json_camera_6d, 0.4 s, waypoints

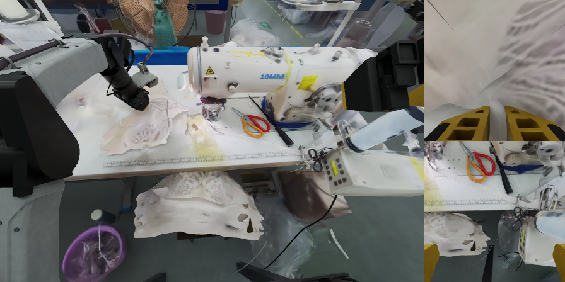R 243 -60 228, -8 8 99, 100 -4 8, 94. L -254 -129 574, -2 28 96, 84 52 -14, 9. Camera 459, 5 -55 -83
{"right": {"position": [0.243, -0.060, 0.228], "rotation": [-0.041, -0.996, 0.077, 0.996, -0.035, 0.082], "gripper": 0.094}, "left": {"position": [-0.254, -0.129, 0.574], "rotation": [0.537, -0.807, 0.244, 0.843, 0.520, -0.135], "gripper": 0.009}}

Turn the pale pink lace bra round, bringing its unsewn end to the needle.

{"right": {"position": [0.243, -0.060, 0.228], "rotation": [-0.041, -0.996, 0.077, 0.996, -0.035, 0.082], "gripper": 0.094}, "left": {"position": [-0.266, -0.125, 0.558], "rotation": [0.926, -0.337, 0.168, 0.372, 0.889, -0.267], "gripper": 0.004}}
